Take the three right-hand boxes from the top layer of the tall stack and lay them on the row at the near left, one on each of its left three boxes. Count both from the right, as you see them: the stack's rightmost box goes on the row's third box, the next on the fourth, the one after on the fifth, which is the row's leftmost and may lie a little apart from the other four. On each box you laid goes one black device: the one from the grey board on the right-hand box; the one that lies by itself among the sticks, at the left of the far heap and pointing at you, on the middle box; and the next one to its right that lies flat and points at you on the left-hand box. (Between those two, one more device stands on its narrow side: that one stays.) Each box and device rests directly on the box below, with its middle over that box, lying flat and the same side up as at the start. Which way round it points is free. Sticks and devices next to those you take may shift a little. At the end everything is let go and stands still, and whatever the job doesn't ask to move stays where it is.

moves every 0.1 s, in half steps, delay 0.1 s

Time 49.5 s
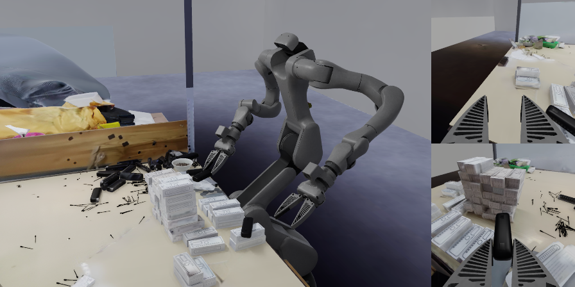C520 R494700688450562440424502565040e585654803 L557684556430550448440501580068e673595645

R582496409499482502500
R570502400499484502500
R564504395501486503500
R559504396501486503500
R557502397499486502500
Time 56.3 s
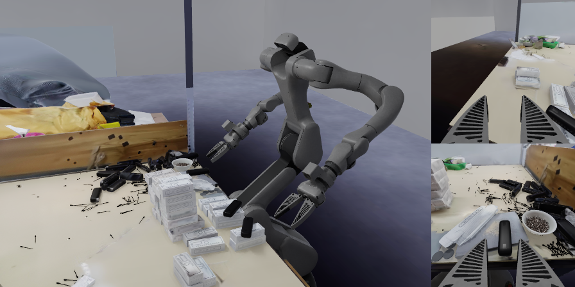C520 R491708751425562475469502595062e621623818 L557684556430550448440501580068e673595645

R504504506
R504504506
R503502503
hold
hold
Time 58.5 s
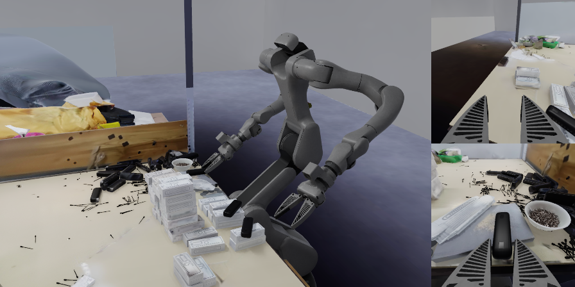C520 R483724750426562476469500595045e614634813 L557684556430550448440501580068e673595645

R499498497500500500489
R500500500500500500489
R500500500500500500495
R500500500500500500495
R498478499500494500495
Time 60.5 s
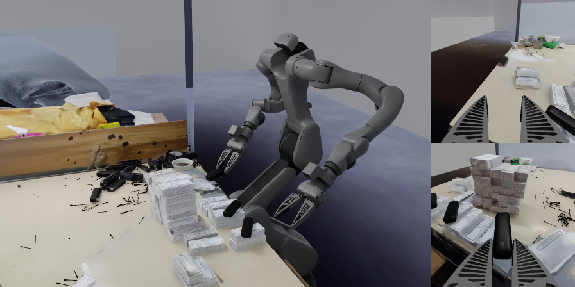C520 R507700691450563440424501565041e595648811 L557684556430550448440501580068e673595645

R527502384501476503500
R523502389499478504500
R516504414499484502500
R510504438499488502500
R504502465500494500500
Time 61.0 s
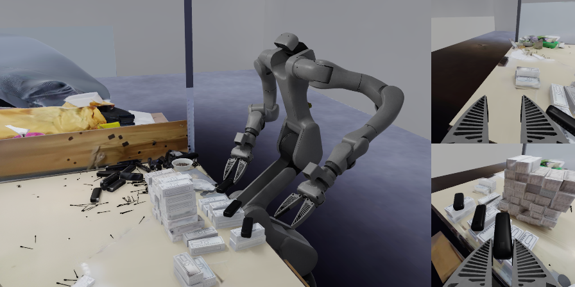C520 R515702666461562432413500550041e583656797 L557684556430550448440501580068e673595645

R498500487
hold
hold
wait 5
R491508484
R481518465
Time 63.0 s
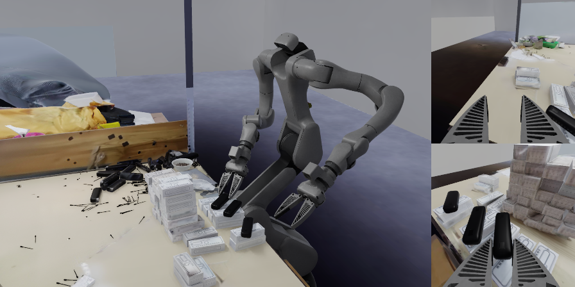C520 R509712650463563432412501548041e576660784 L557684556430550448440501580068e673595645

R500498500499500502523
R501496498499500502523
R500498500500500500514
hold
R502474507
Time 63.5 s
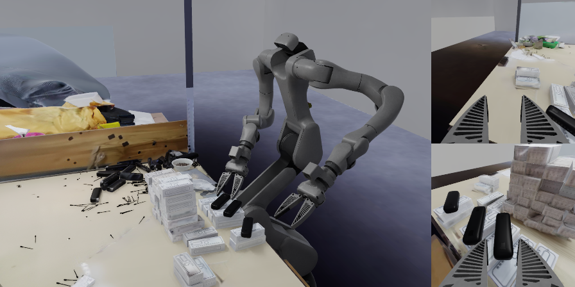C520 R509712650462562431412500548062e576660784 L557684556430550448440501580068e673595645

R506452513
R507440528
R509438539
R505456568
R498472589
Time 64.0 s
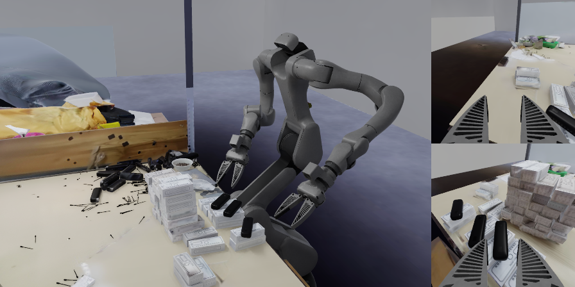C520 R509698656462561431413499548062e577659787 L557684556430550448440501580068e673595645

R498486610
R499488619
R506494600
R510496572
R512500536
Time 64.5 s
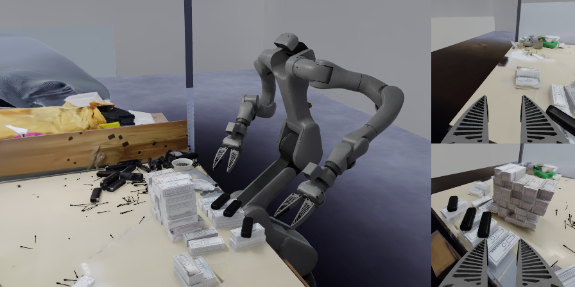C520 R505693681461562432413499549062e579655805 L557684556430550448440501580068e673595645

R513504511
R509502499
R506500500
R506500500
R506502500
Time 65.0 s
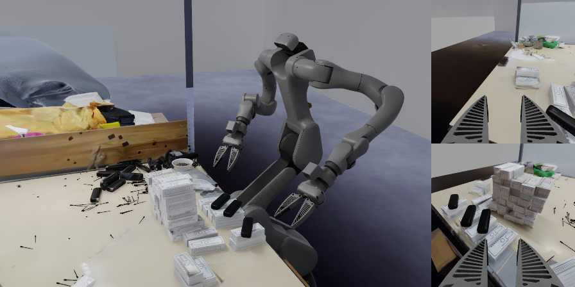C520 R506693684462562432413499548062e580654809 L557684556430550448440501580068e673595645

R504502499
hold
hold
hold
hold
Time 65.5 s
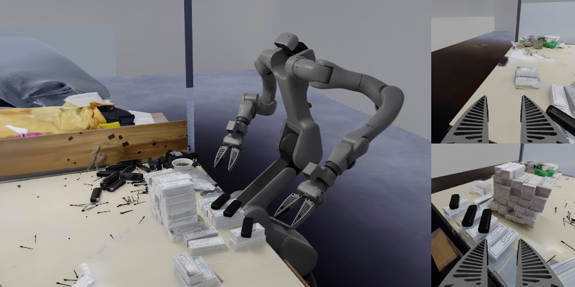C520 R507693684462562431412500548062e580653809 L557684556430550448440501580068e673595645

hold
hold
hold
hold
hold
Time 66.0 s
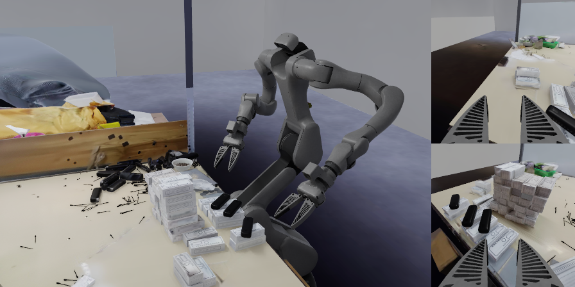C520 R507693683462562431412500548062e580654809 L557684556430550448440501580068e673595645

hold
hold
hold
hold
hold
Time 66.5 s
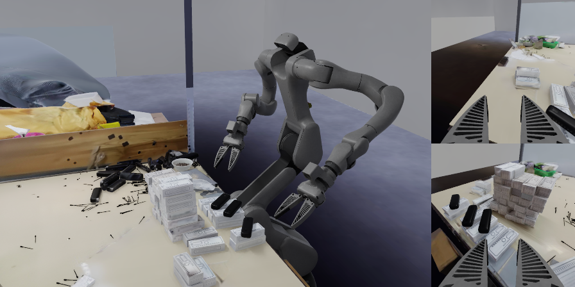C520 R507693683462562431412500548062e580654809 L557684556430550448440501580069e673595645

done
